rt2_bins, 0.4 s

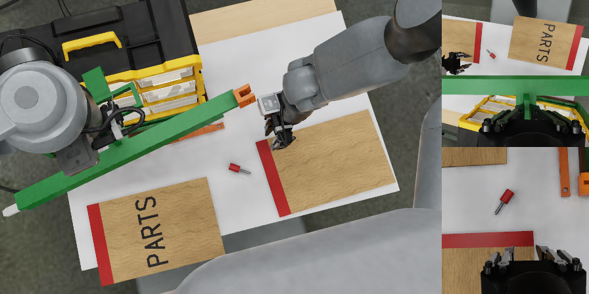R 345 -182 36, -11 17 -98, 99 4 -11, 39. L 346 123 425, 10 -10 -99, -17 98 -12, 10. Camera 120 1 1197, 20 -5 -98, -25 -97 0

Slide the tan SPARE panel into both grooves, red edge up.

0 128 128 128 128 128 128 141 164 123 134 119 117 121 255
